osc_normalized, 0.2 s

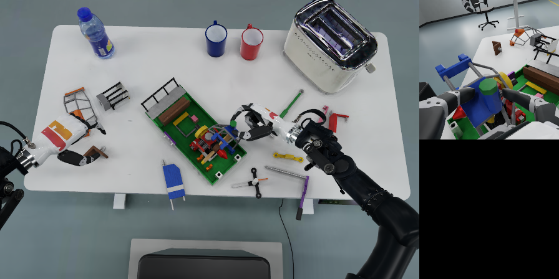R 482 -64 176, -20 95 -25, 97 15 -21, 30, tips -8 105 205, -9 159 208, -16 119 145, -37 123 145, -55 128 144. L 402 286 223, 0 -55 -84, 91 -35 23, 55, tips -16 108 186, -13 188 188, 1 134 131, 21 141 129, 39 150 128. Camera 182 -12 1023, 29 1 -96, 4 -100 0

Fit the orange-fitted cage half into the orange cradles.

[0.004, -0.003, -0.002, 0.000, 0.000, 0.000, 0.30, 0.000, 0.000, 0.000, 0.000, 0.000, 0.000, 0.000, 0.000, 0.000, 0.000, 0.000, 0.000, 0.000, 0.000, 0.000, 0.000, 0.000, 0.000, 0.000, 0.000, 0.000, -0.19, 0.000, 0.000, 0.000, 0.000, 0.000, 0.000, 0.000, 0.000, 0.000, 0.000, 0.000, 0.000, 0.000, 0.000, 0.000]
